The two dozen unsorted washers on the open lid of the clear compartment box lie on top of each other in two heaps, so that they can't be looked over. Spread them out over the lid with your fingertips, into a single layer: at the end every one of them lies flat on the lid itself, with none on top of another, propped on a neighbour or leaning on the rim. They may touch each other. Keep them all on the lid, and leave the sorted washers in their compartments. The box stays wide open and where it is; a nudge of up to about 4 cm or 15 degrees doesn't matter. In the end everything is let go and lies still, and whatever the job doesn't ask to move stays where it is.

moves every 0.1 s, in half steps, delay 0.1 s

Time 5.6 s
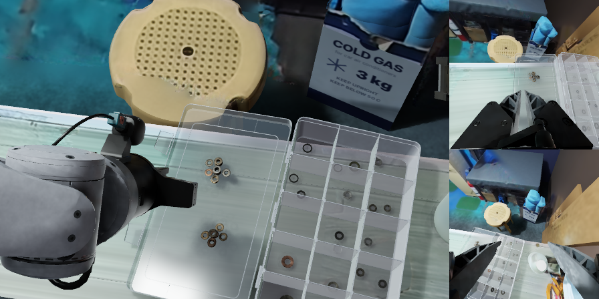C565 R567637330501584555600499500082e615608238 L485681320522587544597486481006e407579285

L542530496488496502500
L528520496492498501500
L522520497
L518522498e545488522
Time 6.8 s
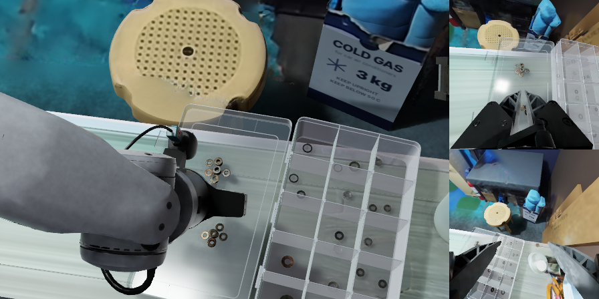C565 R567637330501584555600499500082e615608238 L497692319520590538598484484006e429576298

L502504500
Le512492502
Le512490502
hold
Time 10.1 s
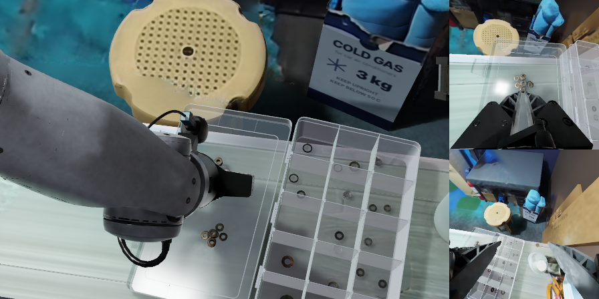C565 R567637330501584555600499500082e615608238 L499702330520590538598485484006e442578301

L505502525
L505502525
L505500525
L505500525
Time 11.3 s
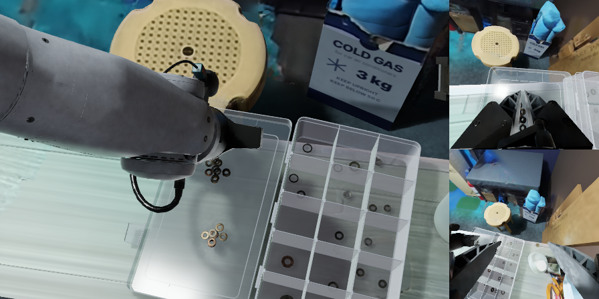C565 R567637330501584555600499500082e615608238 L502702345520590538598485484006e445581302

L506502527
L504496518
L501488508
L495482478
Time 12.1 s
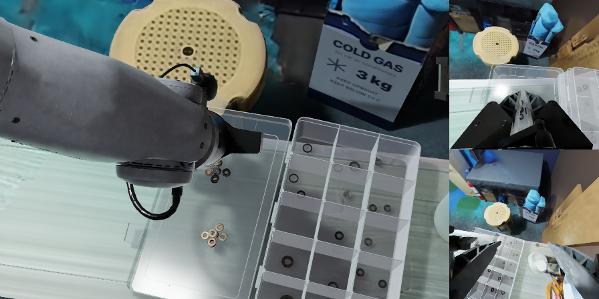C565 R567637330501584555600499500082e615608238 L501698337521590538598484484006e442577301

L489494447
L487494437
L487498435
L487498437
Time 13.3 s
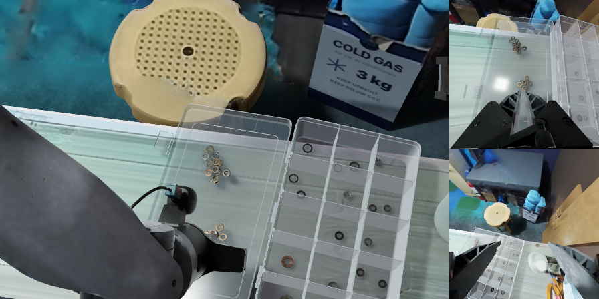C565 R567637330501584555600499500082e615608238 L497698303521590538598484484006e441576301

L494512471
L495508480
L499510492
L501510504
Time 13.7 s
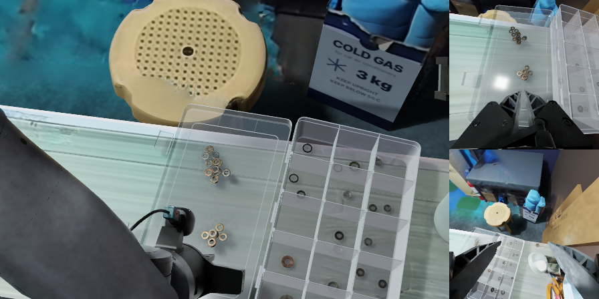C565 R567637330501584555600499500082e615608238 L496700299521590538598484484006e443578301

L501510508e514500502
L501508510e514496502
L500504514
L500500514
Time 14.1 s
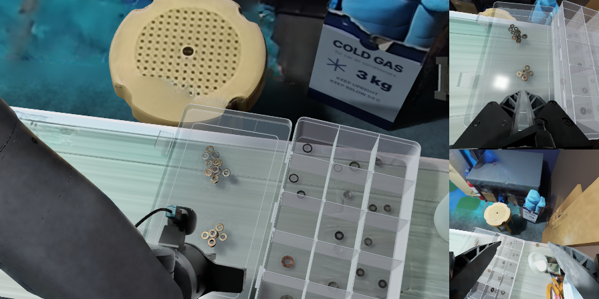C565 R567637330501584555600499500082e615608238 L497701301520590537598484484006e444578302

L501500510
L501500506
L501500504
hold
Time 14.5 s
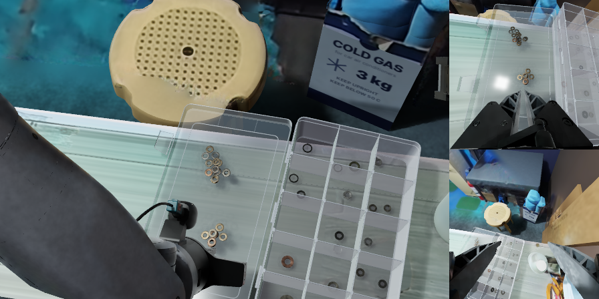C565 R567637330501584555600499500082e615608238 L497701302520590538598485484006e445578302

hold
L505500505
L507502507
L510502513
L508502515
L507502519
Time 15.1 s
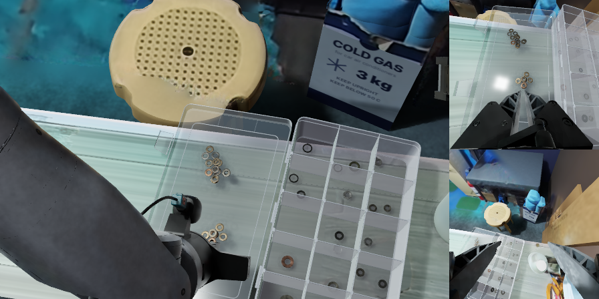C565 R567637330501584555600499500082e615608238 L498701304520590538598485484006e445578302

L505500524
L506500527
L504498530
L504500528
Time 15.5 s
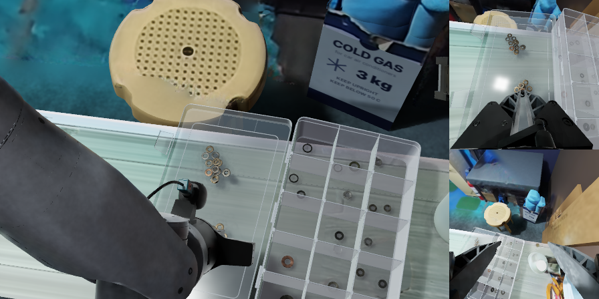C565 R567637330501584555600499500082e615608238 L499702309520591537598485484006e445578302

L502500528
L502500530
L500500530
L500500528
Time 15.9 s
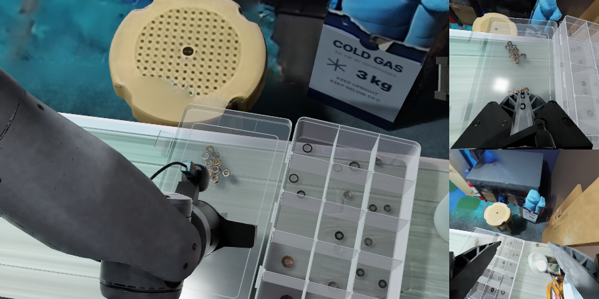C565 R567637330501584555600499500082e615608238 L500702314520590537598485484006e444577301

L500500528
L498500529
L496500531
L496502529
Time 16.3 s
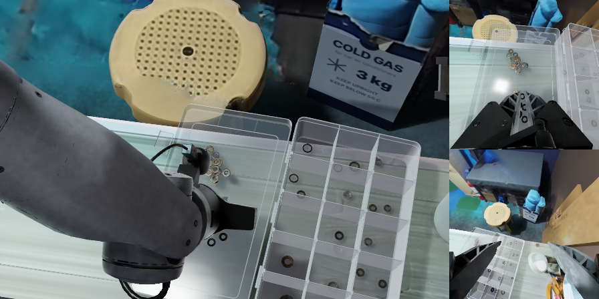C565 R567637330501584555600499500082e615608238 L500702319520590537597485484006e444577301

L496502529
L496502529
L496502529
L498502527
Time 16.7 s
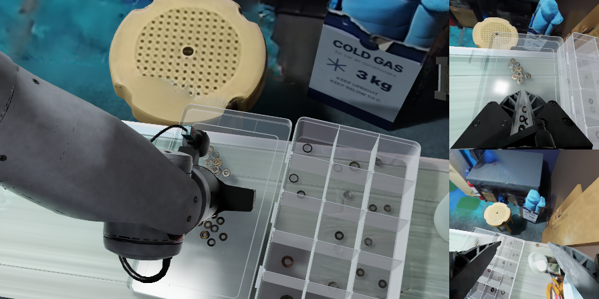C565 R567637330501584555600499500082e615608238 L500702325521590538597485484006e443577301

L498502527
L500504526
L500502526
L501502524
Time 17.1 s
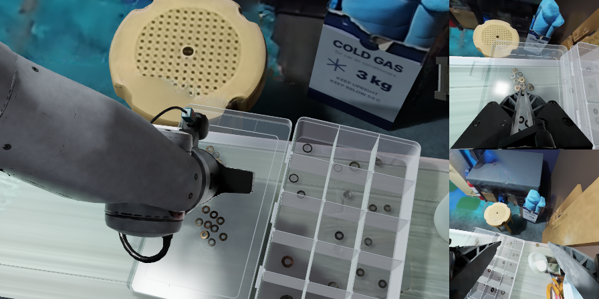C565 R567637330501584555600499500082e615608238 L499702330520590538598485484006e443578301

L503502526
L503502526
L503502526
L505502524
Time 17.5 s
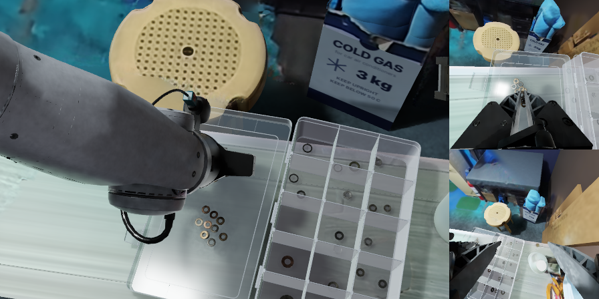C565 R567637330501584555600499500082e615608238 L500702336520590538598485484006e444578302

L505502524
L507502523
L507502525
L507502525
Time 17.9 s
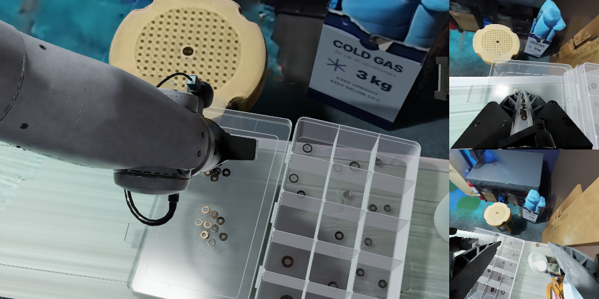C565 R567637330501584555600499500082e615608238 L501702341520590538598485484006e445579302

L507502523
L507502523
L507502523
L504496516
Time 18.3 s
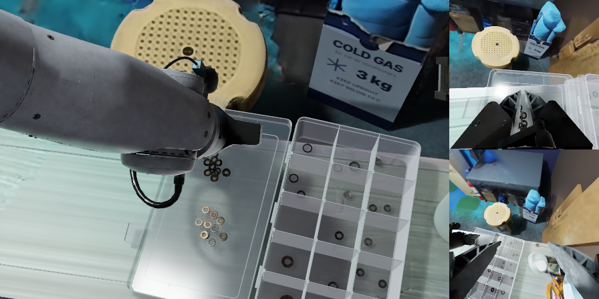C565 R567637330501584555600499500082e615608238 L502702346520590538598485484006e446580302

L501490508
L495482480
L490478457
L484484438
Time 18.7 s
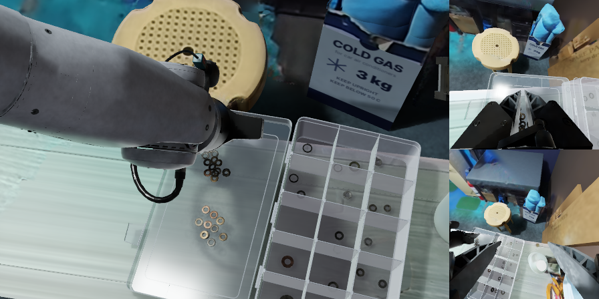C565 R567637330501584555600499500082e615608238 L502700345521590538598484484006e445579302

L480488430e467484492
L487494449e473494496
L491494449
L488492441
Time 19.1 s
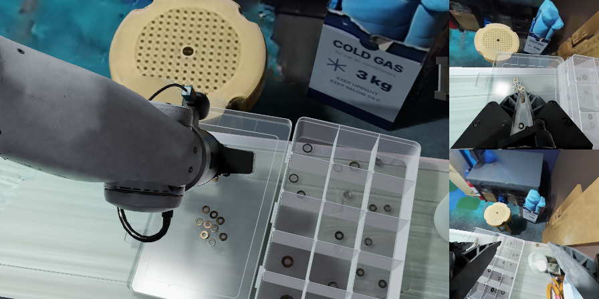C565 R567637330501584555600499500082e615608238 L499697332521590538598484484006e440575300

L488498443
L486500443
L485500435
L486502439
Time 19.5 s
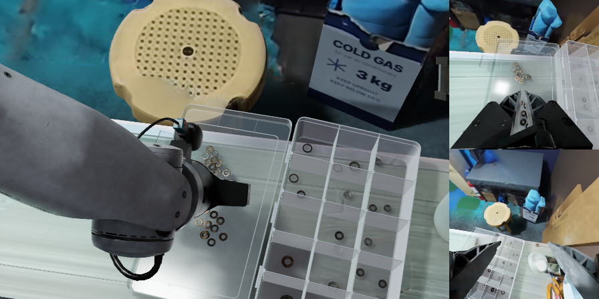C565 R567637330501584555600499500082e615608238 L497697322521590538598484484006e439574300

L489502447
L490502453
L490504455
L491504465
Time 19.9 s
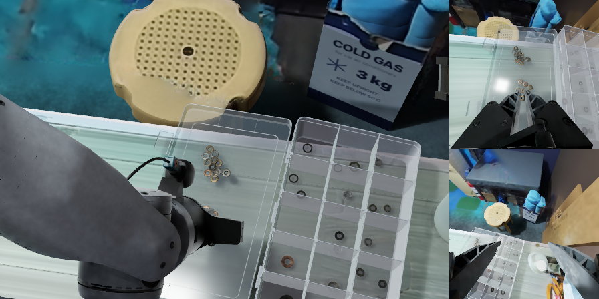C565 R567637330501584555600499500082e615608238 L496697312521590538598484484006e438574300

L494506471
L495508475
L495508476
L495508480
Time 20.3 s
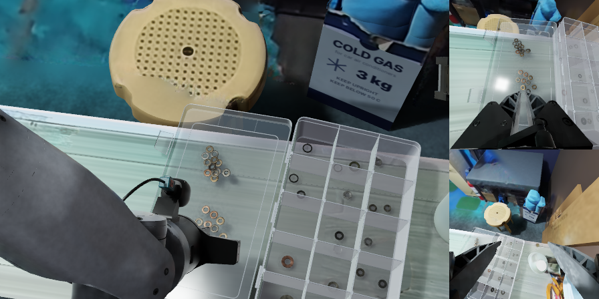C565 R567637330501584555600499500082e615608238 L495698307521590538598484484006e439575300

L496506482
L496506484e516498502
L496506484e519498504
L498504486
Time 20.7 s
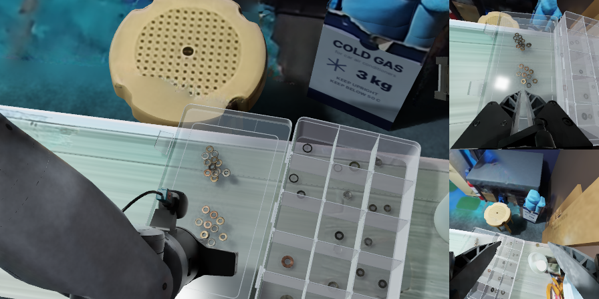C565 R567637330501584555600499500082e615608238 L494699304520590538598484484006e440576301

L499502490
L497502494
L497502496
L497502496
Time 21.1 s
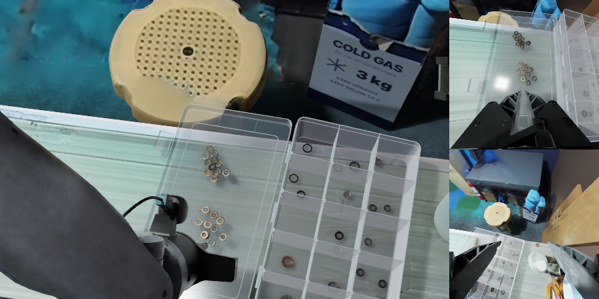C565 R567637330501584555600499500082e615608238 L494699303520590538598484484006e442576301

L499502496
L499502496
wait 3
L501506504
L503512506
L504514512
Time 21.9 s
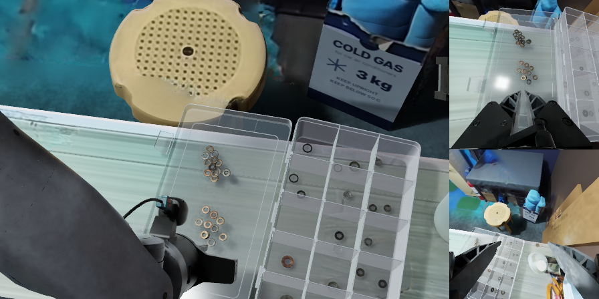C565 R567637330501584555600499500082e615608238 L494700303520590538598485484006e442577301

L506514511
L506508515
L508504517
L509500523
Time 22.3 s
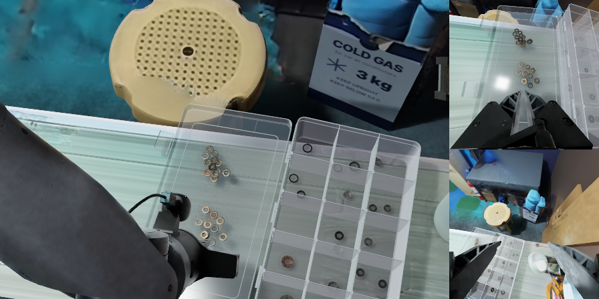C565 R567637330501584555600499500082e615608238 L495702305520590538598485484006e443578301

L510498527
L510498529
L510498531
L509498533
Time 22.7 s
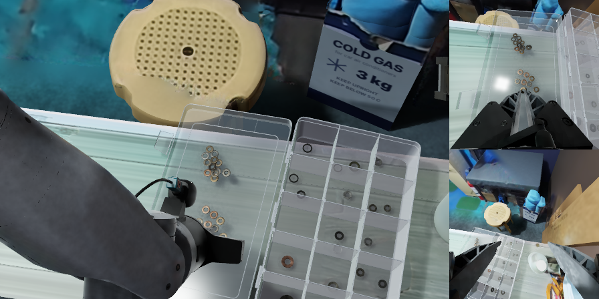C565 R567637330501584555600499500082e615608238 L496703310520591537598485484006e443578301

L509496533
L509496533
L510496531
L508498531
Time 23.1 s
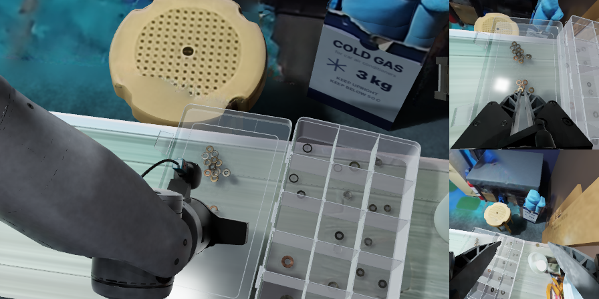C565 R567637330501584555600499500082e615608238 L497702315520591537598485484006e443578301

L508498531
L506498531
L506500531
L506500531
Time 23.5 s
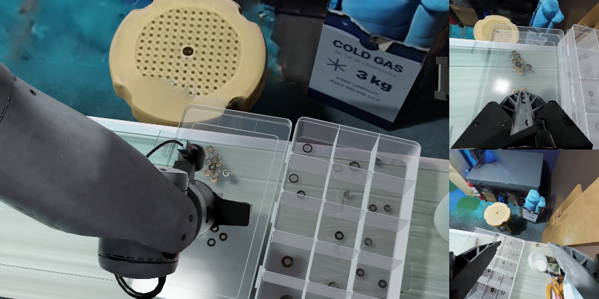C565 R567637330501584555600499500082e615608238 L498702320520591537598485484006e443578301

L504500530
L502500530
L502502530
L500502530
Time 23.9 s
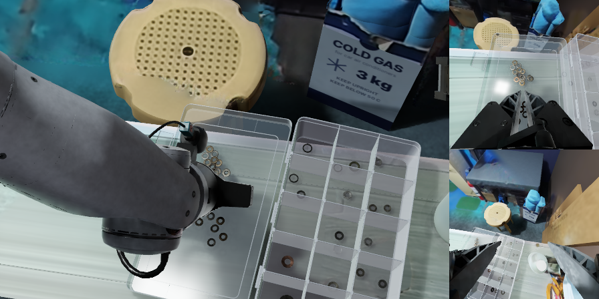C565 R567637330501584555600499500082e615608238 L499703326520590538598485484006e443578301

L500500528
L498500529
L498500529
L500500530
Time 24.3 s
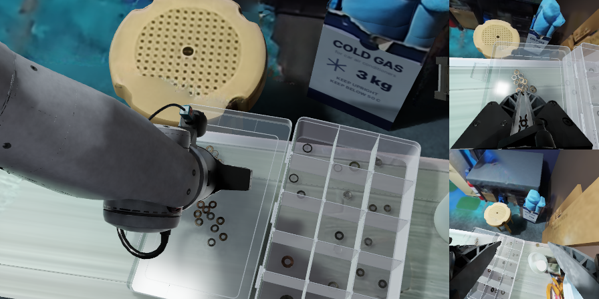C565 R567637330501584555600499500082e615608238 L499703331520590538598485484006e443578301

L500500530
L504500530
L508500529
L510500529
